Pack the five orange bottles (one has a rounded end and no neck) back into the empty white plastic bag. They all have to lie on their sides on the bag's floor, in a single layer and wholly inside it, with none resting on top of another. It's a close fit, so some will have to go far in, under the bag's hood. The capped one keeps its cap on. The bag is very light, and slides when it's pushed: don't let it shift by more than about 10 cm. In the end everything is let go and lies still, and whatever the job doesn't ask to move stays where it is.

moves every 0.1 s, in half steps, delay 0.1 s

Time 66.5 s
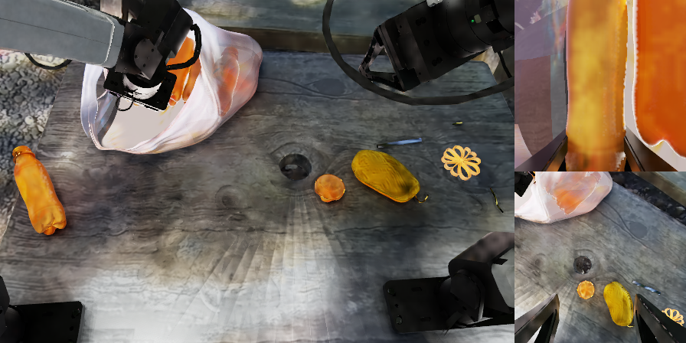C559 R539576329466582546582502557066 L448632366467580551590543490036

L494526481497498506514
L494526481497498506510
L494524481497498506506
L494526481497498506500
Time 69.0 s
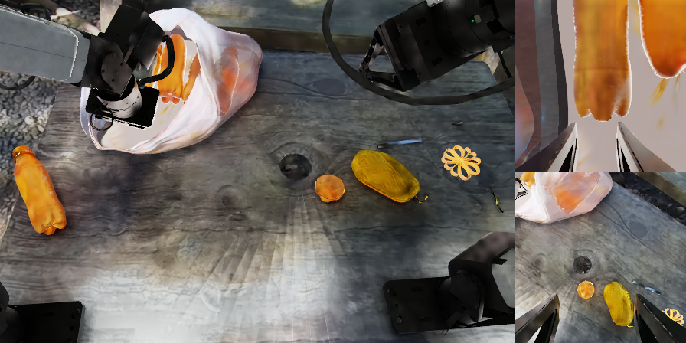C559 R539576329466582546582502557066 L445635355480588543596526491032

L504510523494502515494
L504512541508504518500
L503510539514506513500
L502506533516508507500
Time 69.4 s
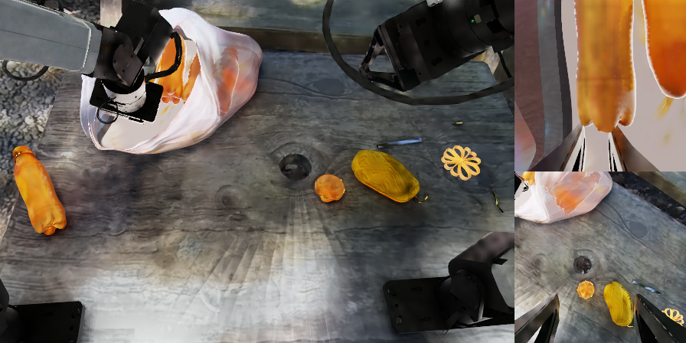C559 R539576329466582546582502557066 L446635359474587543594532491023

L498506517507506505500
L493504504501504506500
L491502500499502507500
L492500502
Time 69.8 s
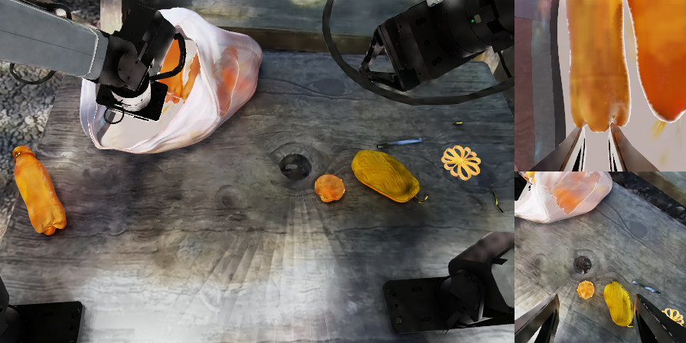C559 R539576329466582546582502557066 L447636362476585547594533491023

L492498502
L492498502
L492498502
L494498501
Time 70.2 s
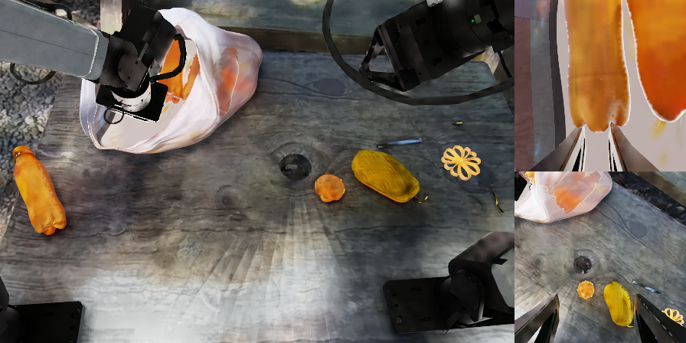C559 R539576329466582546582502557066 L446636362475584547594533490023

L494498501
hold
hold
hold
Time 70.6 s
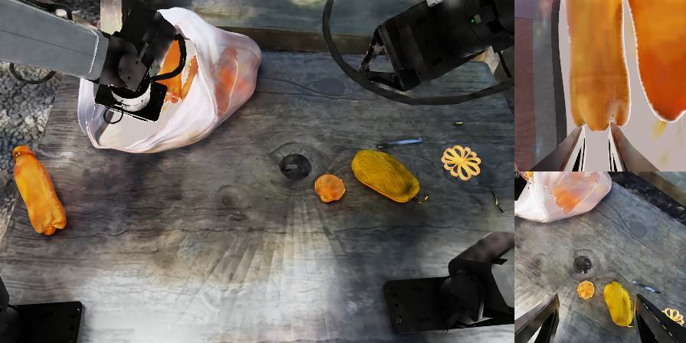C559 R539576329466582546582502557066 L446636362474584548593535490023

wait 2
L504482491498496492500
L509462484494492485500
L518438467492486477500
L534406466498480467500
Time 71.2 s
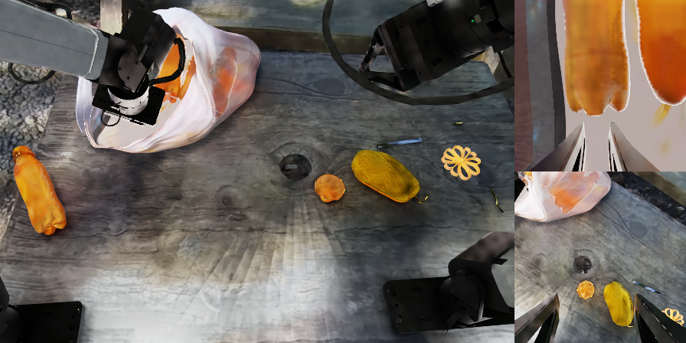C559 R539576329466582546582502557066 L444637358472587541593536489023

L534384449506470460500
L531376433510462456500
L489402406510448456500
L448436385505438456500
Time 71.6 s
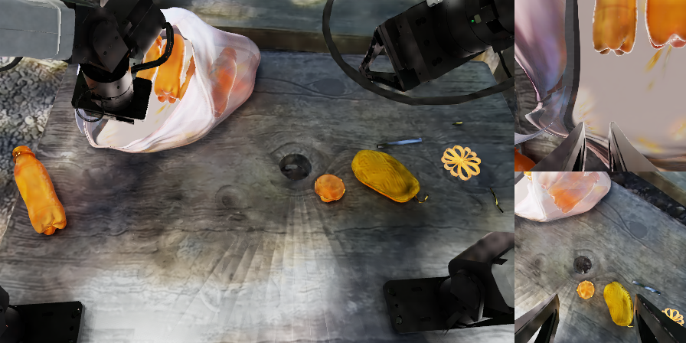C559 R539576329466582546582502557066 L444624346477591534597525501023

L416480373498434462532
L400502377495432466532
L413510395497440470535
L426510406498448471520
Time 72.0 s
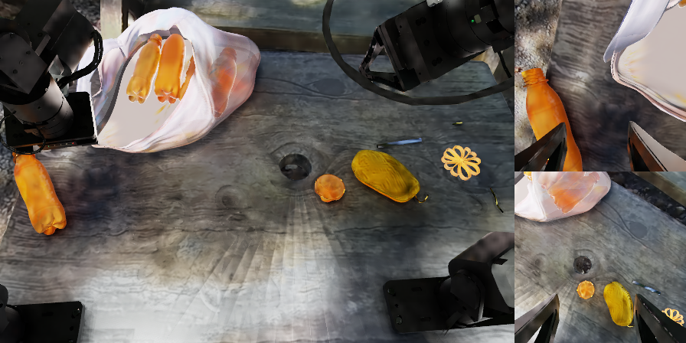C559 R539576329466582546582502557066 L428620325479595525594512533059

L449506428500460475510
L462506439500468479500
L485500465500482484500
L501498481500490488500
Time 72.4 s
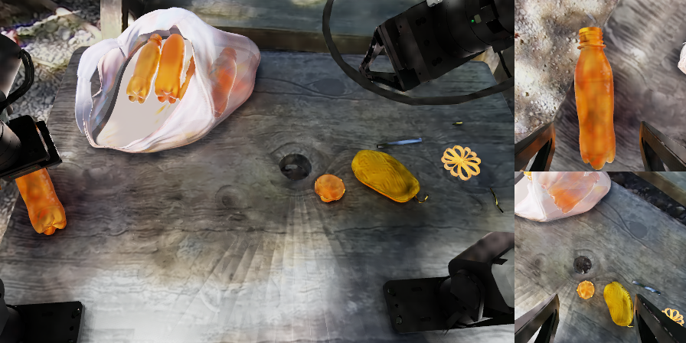C559 R539576329466582546582502557066 L417622313482596520585505553073

L511496494501496490500
L509496495502496492500
L508496493502496492500
L508496493502496492500
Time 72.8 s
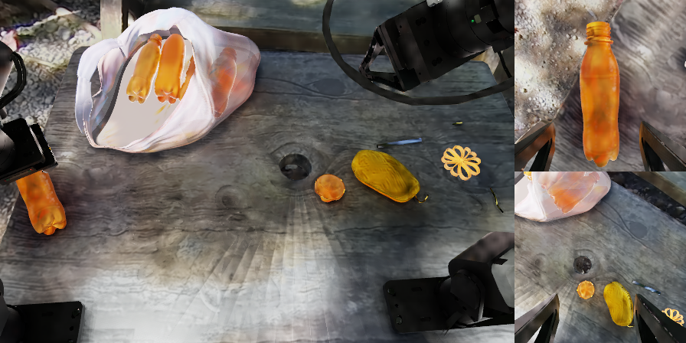C559 R539576329466582546582502557066 L417622312483597519584504554073

L506496494501498493500
L504496498
hold
hold
